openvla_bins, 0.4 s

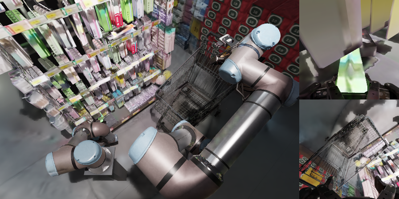R 360 -173 774, 3 5 100, -100 -1 3, 88. L -551 237 1753, -13 -37 92, 99 1 15, 60. Camera 1797, -2 -54 -84

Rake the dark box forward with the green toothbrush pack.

128 128 128 128 128 128 255 129 128 128 128 128 129 115
